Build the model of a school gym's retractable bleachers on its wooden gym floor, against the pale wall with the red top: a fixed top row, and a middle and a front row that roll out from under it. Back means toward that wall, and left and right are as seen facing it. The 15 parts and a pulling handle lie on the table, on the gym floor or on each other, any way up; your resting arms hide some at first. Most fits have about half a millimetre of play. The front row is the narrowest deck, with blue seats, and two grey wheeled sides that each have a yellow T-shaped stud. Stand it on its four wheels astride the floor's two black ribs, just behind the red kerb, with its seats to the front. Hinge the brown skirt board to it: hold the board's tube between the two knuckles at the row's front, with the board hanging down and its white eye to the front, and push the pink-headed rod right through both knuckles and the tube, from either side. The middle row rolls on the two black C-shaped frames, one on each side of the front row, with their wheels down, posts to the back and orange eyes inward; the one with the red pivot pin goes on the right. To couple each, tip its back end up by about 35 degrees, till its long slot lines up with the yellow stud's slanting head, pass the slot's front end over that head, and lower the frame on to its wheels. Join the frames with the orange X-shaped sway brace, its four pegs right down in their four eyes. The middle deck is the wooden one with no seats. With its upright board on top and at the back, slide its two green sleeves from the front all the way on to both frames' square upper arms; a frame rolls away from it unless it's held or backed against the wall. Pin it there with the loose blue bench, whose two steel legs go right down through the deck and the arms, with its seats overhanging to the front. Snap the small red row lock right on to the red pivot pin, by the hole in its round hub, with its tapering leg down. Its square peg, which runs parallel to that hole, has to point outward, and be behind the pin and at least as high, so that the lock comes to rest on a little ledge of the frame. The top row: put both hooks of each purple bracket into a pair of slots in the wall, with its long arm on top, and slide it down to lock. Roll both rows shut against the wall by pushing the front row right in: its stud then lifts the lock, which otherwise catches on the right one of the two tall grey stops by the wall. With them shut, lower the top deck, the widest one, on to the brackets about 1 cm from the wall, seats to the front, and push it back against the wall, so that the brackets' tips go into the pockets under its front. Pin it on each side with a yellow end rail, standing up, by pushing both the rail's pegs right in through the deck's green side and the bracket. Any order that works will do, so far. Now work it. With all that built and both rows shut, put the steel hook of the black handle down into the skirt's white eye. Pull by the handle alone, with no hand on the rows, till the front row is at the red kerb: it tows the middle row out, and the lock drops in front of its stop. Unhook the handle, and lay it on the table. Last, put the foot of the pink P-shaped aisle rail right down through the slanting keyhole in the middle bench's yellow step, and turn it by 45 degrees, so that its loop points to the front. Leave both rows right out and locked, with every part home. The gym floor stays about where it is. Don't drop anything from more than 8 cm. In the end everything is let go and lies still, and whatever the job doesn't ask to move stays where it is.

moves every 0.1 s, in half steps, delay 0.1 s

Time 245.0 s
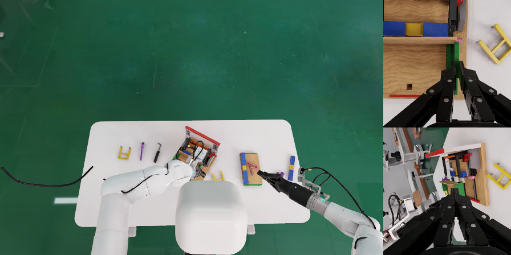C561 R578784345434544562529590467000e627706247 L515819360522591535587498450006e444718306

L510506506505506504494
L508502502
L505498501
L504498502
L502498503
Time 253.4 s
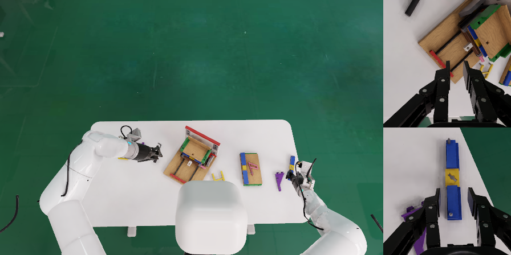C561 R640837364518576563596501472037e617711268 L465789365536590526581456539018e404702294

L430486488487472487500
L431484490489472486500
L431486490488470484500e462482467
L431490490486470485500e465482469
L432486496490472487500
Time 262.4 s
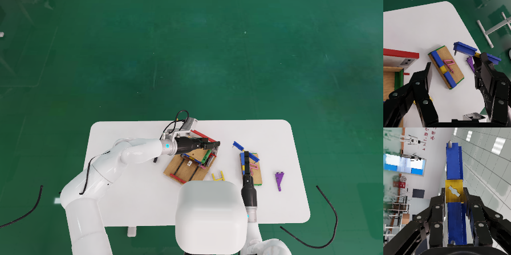C561 R565784369496478597467408478024e580760260 L531766374573558535567446449066e416711300

R455458499510486466490
R458458500510486466490
R458460500509486464490
R461462500511486463490
R466462502511486468490e547470505
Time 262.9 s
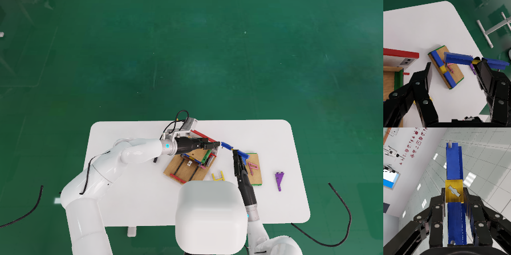C561 R552775369475475594443425465024e588755261 L531767374573558534567446449066e416711300

R481472504507492480490e540480493
R489484502503494482490
R486484499504492479490
R484480500507492480490
R492484502504494488490e524486493
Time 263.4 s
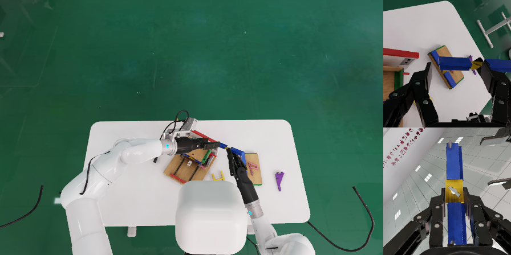C561 R545769369462476589433440455024e596749262 L531767374573558534567446449066e416711300

R489488502503494489490e525488487
R495496499502496485490
R495494499504496484490
R492488502505494485490
R491490501504494488490
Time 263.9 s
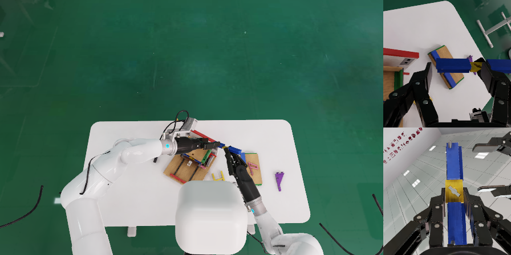C561 R543768368455478587429449451024e601745262 L531767374574558534567446449066e416711300

R496492500505494485490e524482493
R496494500505492481490e527478491
R507498503502498487490
R509496504
R504496502
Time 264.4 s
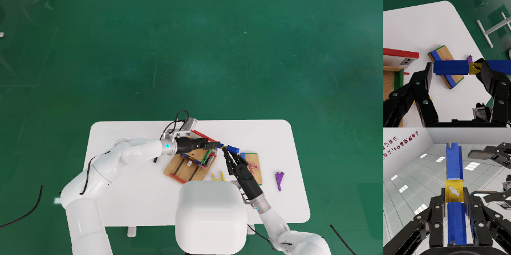C561 R541767368450481584427458447024e604742262 L531767374574558534567446449066e417712300

hold
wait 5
L509512507
L516522511
L520524509498500501500
L512514504
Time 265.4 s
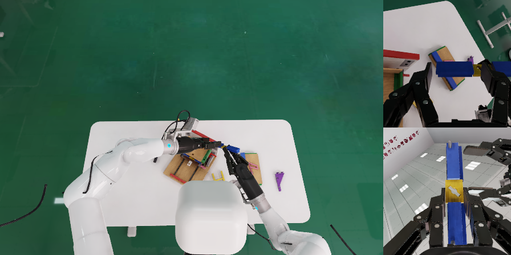C561 R542767369450481584426458447024e604742262 L533770376573559534567445450066e419713301

L512510504
L511512507
L512512504
L512510504
L510510506
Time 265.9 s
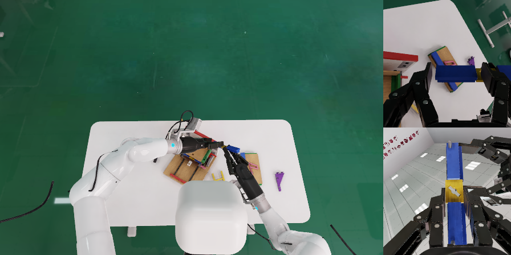C561 R542767369450481584426458447024e604742262 L536773377573559534567445450066e422714302

L509508507
L508508505
L507506503
L504504502
L501502502500498500460
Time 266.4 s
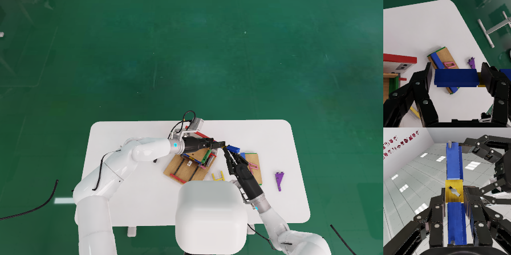C561 R542767369450481584426458447024e604742262 L538774377573559534567445450066e424715303

L499500503500498500460
L500500500500500500460
L500500500500500500460
L500500500500500500460
hold
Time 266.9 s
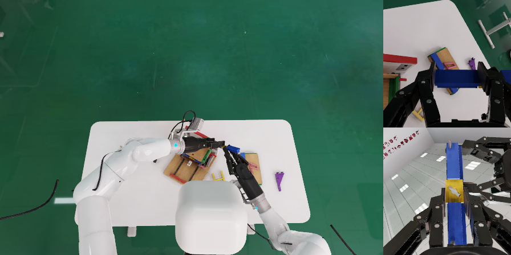C561 R542767369450481584426458447024e604742262 L538774378573559534567445450056e424715303

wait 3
R499500498500500500514
R499500498500500500510
R499500498500500500507
hold
R510504485
R518506471
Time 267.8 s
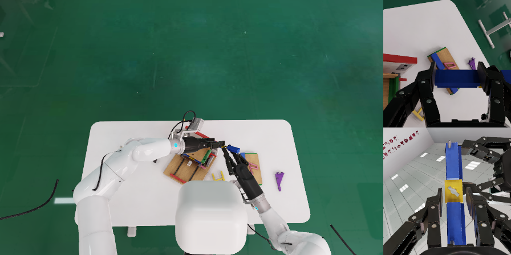C561 R543766367450480584427458447033e606741259 L538774378573559534567445450056e424715303

R529514455
R534518445e521508450
R535524461497494483500e534484459
R536532478497492467500
R551524493501492462500
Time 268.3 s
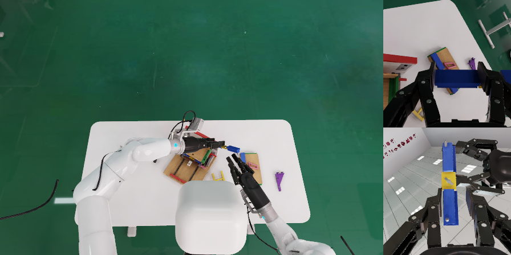C561 R548770358445486582425465444033e611739254 L538774378573559534567445450056e424715302

R555520495501492462500
R560524495501492462500 L489500502508498502490
R563520493501492462500 L480498505516496504490
R563522493501490462500 L460514510522496506490
R566522493501490462500 L446528518525496506490
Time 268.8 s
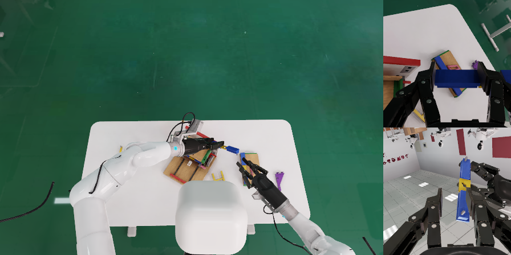C561 R561777355436505577423489437033e618727253 L535774379571557541569452446056e419717299

R564520494504492463500 L439540518524496505490
R563518493502492464500 L442540516520500502490
R559520490502490464500 L441546514521500499490
R561518494501490462500 L441548519521496497490
R552516494502490464500e518456491 L441554514522492498490
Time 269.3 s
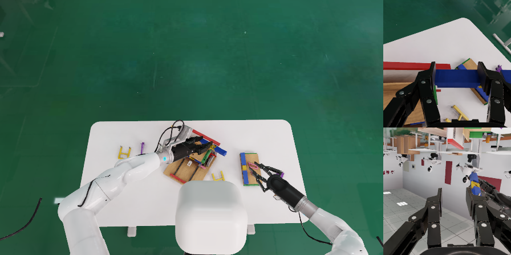C561 R574784351434526570431513429033e622718253 L522782383571547553570467436056e410728289

R553510499504492463500e518452487 L444556515522490498490
R542508500501496471500 L450556509524488502490
R530498503501496478500 L451558508521482504490
R517494506502498487500 L461568498519482508490
R510492506 L471578490515482510490e554602412
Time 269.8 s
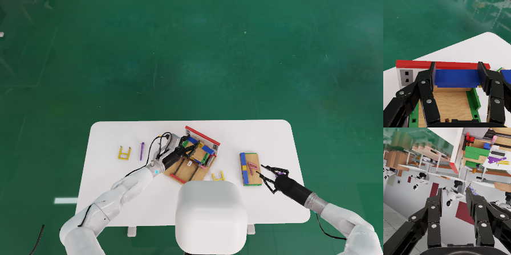C561 R581786351437540567440528426033e625709252 L508792390561534572579484440056e409746273

R504498502 L476576491511486507490
R504502500 L486560492510492506490
R503502498 L486538499508494505490
R503502498 L491528501508494502490
L494524501507496500490
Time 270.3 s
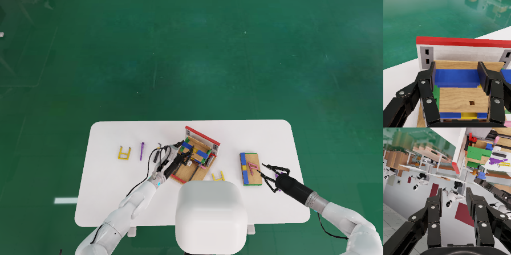C561 R582785351437540567439529426033e625708251 L502806390552529580585495447056e418760261

L498526497505498501490
L496516500505498501490
L497512499504498500490
L498510501504500500490
L498512501505500501490
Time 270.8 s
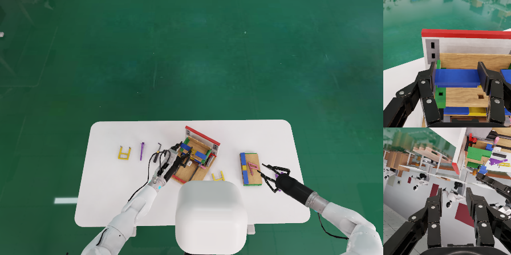C561 R582786351438541567439529426033e625708251 L501810389551527582585498448056e421762259

L498510504505498501490
L501508502505498501490
L502506499
hold
hold
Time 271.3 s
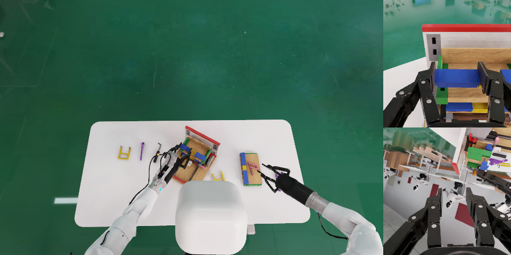C561 R582786351438541567439529426033e625708251 L500812390549525583586500449056e423763259

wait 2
L501500502
L499504503498500501490
L501506502
L501504502
L501506502
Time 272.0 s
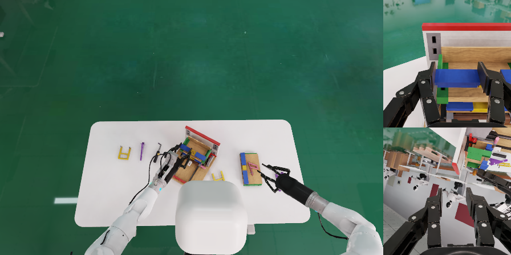C561 R582786351438541567439529426033e625708251 L500813390549525583586501449056e424763259

L501506502
L501508502
L501510502
L503512501
L503512501
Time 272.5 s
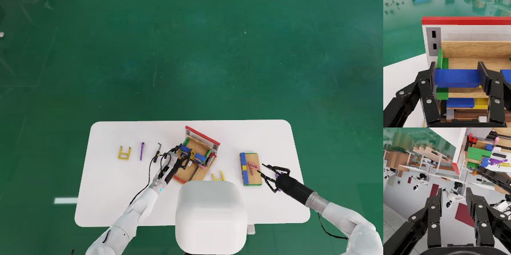C561 R582786351438541567439529426033e625708251 L500816390549525583586501449056e425763260

L501506502
hold
hold
hold
L500500500498500501514
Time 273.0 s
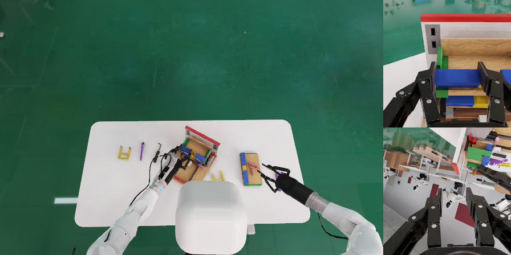C561 R582786351438541567439529426033e625708251 L501816390549525583586500449056e425763260

L500500500498500501514
L497502499500500500512
L493504500
L491492493
L489480486
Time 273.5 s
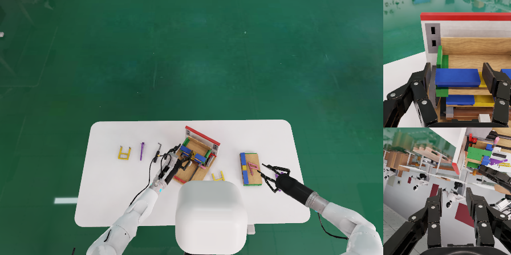C561 R582786351438541567439529426033e625708251 L500816390550525583586500449069e424763259

L485476474
L479476466
L460478468496494500500
L442486474492488502500
L434506483490484503500
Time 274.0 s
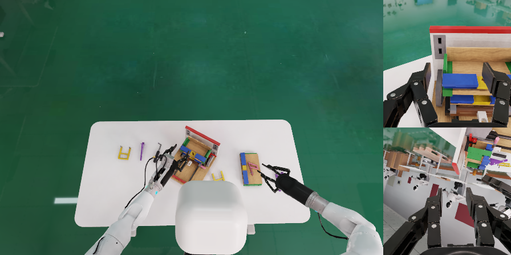C561 R582786351438541567439529426033e625708251 L492807385546526585588500453069e420764250

L435518492492486502500
L438528497494486501484
L432526503494486501484
L462520499496494500489
L462520499497494502484
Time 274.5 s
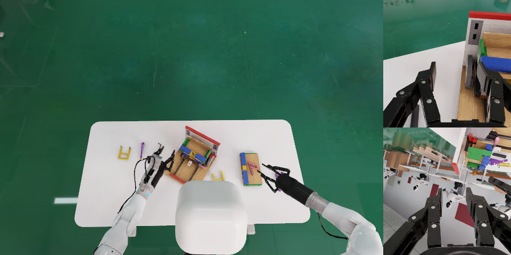C561 R582786351438541567439529426033e625708251 L477812385536531588593500463054e420766242

L442522504495490503486
L459518501497492502491
L460522499496492500484
L446526500496490500485
L436532501495488503484
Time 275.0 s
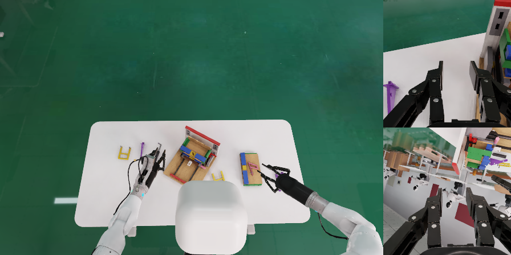C561 R582786351438541567439529426033e625708251 L462818387527535590596500472026e420766241

L434534500495488503491
L439534499494490501495e495498499
L442536500496490500500
L438534505497488502500
L442532504497488502500
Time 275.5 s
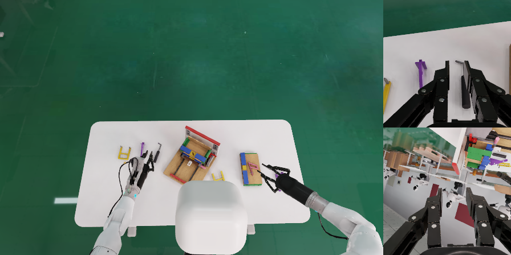C561 R582786351438541567439529426033e625708251 L447826387518539590598501481020e419766241

L467518503498492501500
L477516504498494501500
L478518506498494501500
L476520507498494501500
L484514508498496501500
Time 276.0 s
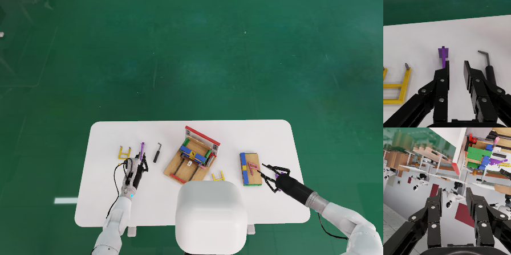C561 R582786351438541567439529426033e625707251 L439832388511541591599501487020e421766242

L490508506
L493506509500498500500
L493508509497496499500
L497508511
L500506512500498500500
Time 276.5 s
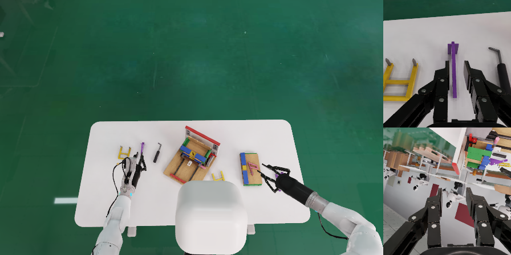C561 R582786351438541567439529426033e625707251 L437835390509542590599502490020e423767245

L497506511500496500500e518504510
L501504509
L505502504
hold
hold
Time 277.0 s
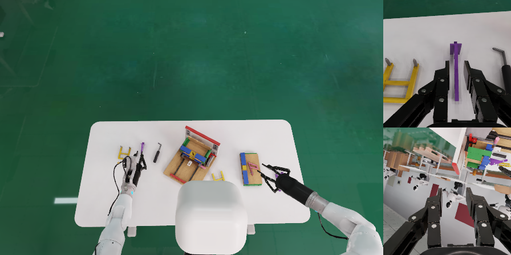C561 R582786351438541567439529426033e625707251 L436836391507542590600502491020e425767247

hold
hold
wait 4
L502512522
L503522545499500498500
L504512549
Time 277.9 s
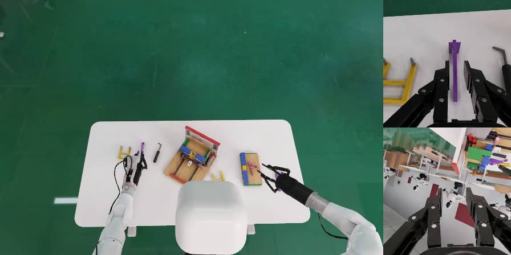C561 R582786351438541567439529426033e625707251 L437840394508544590600500491020e425766251

L502500546
L502502531
L502502522
L501500518
L502500515
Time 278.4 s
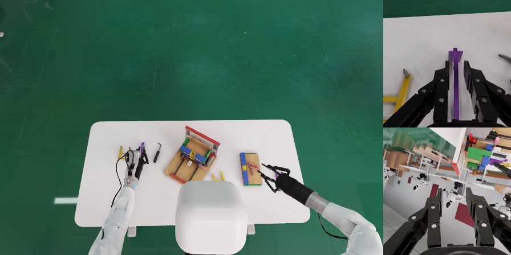C561 R582786351438541567439529426033e625707251 L437842401508543590600501491020e427763263

L502498511
L500498507
L499500503502502499480
L501500502500502500480
L497498502501500502490
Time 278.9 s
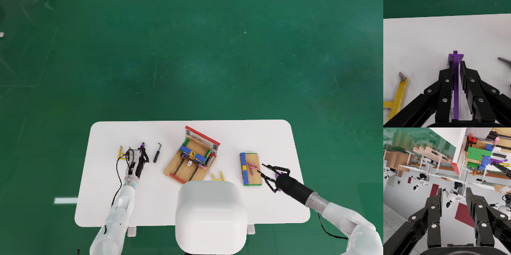C561 R582786351438541567439529426033e625707251 L438841403508542590600500491006e428762265

L494498501501500502494
L499504498500500500495
L500500500500500500495
L498488501
L497478499
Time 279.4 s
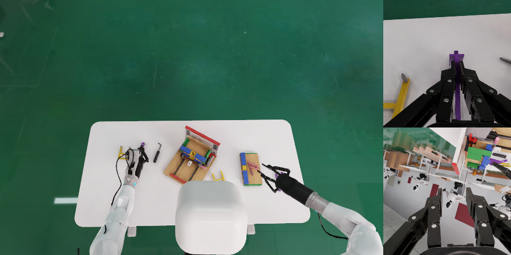C561 R582786351438541567439529426033e625707251 L438839403508542590600500490006e427762263

L492468495
L493462492
L496478493
L496500493
L497508495
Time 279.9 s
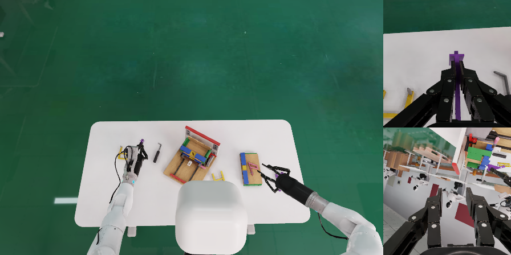C561 R582786351438541567439529426033e625707251 L438833403508542590600500491006e425763259

hold
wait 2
L512496500497506502495
L526490501492510502495
L541478506490512503495
L553472508489512504495
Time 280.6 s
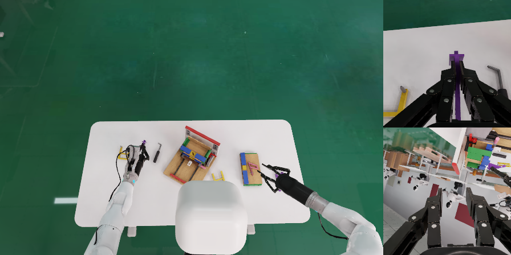C561 R582786351438541567439529426033e625707251 L443832402513547587599501485006e423762260

L561472508490512503495
L565470508492512502495
L570474505490512503495
L571470506490512503495e498480539
L572468508492512502495e495476543
